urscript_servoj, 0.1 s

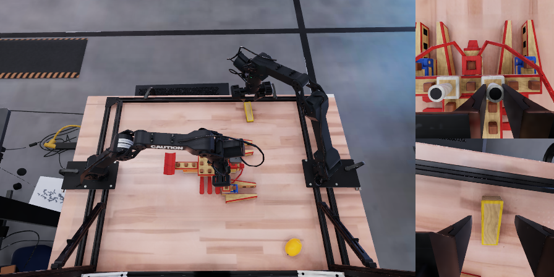R joints -50 129 110 -70 -1 32, 334 -181 72, 0 0 -100, 13 -99 0, 48. L joints -1 130 123 -63 1 0, -9 -57 130, -1 -33 -94, -100 1 1, 18. Camera -301 15 1024, 42 0 -91, -1 -100 0
servoj([-0.8722, 2.2561, 1.9194, -1.2295, -0.0109, 0.5644]) # right
rq_move(103) # right
servoj([-0.0095, 2.2736, 2.1428, -1.0974, 0.0167, -0.0068]) # left
rq_move(198) # left

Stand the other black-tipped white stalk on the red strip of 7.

rq_move(100) # right
servoj([-0.0101, 2.2784, 2.1335, -1.0897, 0.0149, -0.0068]) # left
rq_move(255) # left
